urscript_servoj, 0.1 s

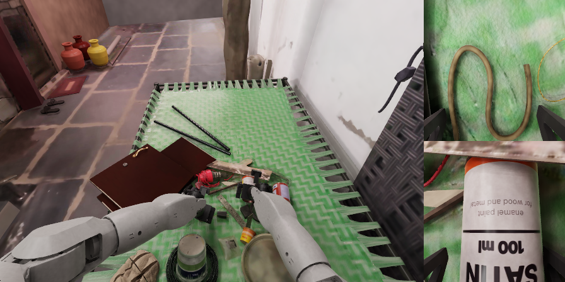R joints -23 -1 15 51 -34 -36 -16, 728 -107 22, 56 12 -82, -11 -97 -22, 89. L joints 51 29 -91 -65 94 37 -28, 624 119 9, 27 -5 -96, -32 -95 -4, 86. Torso joints -438. Base. Camera 155 62 886, 74 0 -68, 0 -100 0
servoj([-0.4084, -0.0208, 0.2619, 0.8908, -0.5939, -0.6240, -0.2773]) # right
rq_move(2) # right
servoj([0.8842, 0.5038, -1.5849, -1.1264, 1.6330, 0.6536, -0.4907]) # left
rq_move(12) # left
set_torso([-0.438])
set_base([0.000, 0.000, 0.0000])

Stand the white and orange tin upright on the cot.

servoj([-0.4141, -0.0248, 0.2627, 0.8804, -0.5939, -0.6150, -0.2779]) # right
servoj([0.8847, 0.5012, -1.5849, -1.1231, 1.6321, 0.6551, -0.4880]) # left
rq_move(11) # left
set_base([0.000, 0.000, 0.0010])
